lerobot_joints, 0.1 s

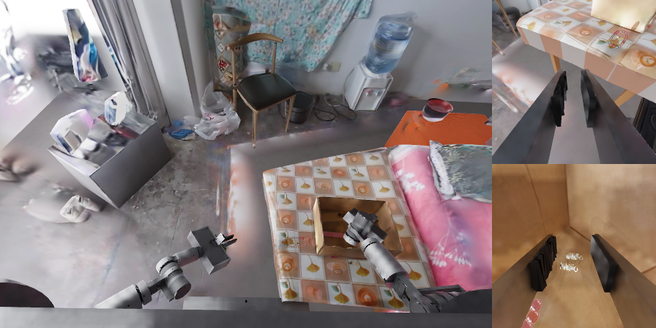R joints 108 -80 -81 -43 -70 49 98, 575 -587 37, 54 -65 -53, -77 -64 0, 34. L joints 87 96 -61 -61 1 14 10, 445 60 100, 51 -67 -54, -79 -61 0, 14. Torso joints 13. Base. Camera 64 0 1046, 64 1 -77, 1 -100 0
{"right_j1.pos": 108.0, "right_j2.pos": -80.1, "right_j3.pos": -81.1, "right_j4.pos": -43.3, "right_j5.pos": -70.2, "right_j6.pos": 48.9, "right_j7.pos": 98.5, "right_grip.pos": 36, "left_j1.pos": 87.3, "left_j2.pos": 95.7, "left_j3.pos": -61.1, "left_j4.pos": -60.6, "left_j5.pos": 0.8, "left_j6.pos": 14.2, "left_j7.pos": 9.8, "left_grip.pos": 14, "t1.pos": 13.0, "forward.pos": 0.0, "left.pos": 0.0, "turn_left.pos": 0.0}

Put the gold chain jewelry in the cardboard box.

{"right_j1.pos": 106.2, "right_j2.pos": -80.7, "right_j3.pos": -79.9, "right_j4.pos": -48.5, "right_j5.pos": -68.3, "right_j6.pos": 49.6, "right_j7.pos": 94.1, "right_grip.pos": 36, "left_j1.pos": 87.3, "left_j2.pos": 95.7, "left_j3.pos": -61.1, "left_j4.pos": -60.6, "left_j5.pos": 0.8, "left_j6.pos": 14.2, "left_j7.pos": 9.8, "left_grip.pos": 15, "t1.pos": 13.0, "forward.pos": 0.0, "left.pos": 0.0, "turn_left.pos": 0.0}
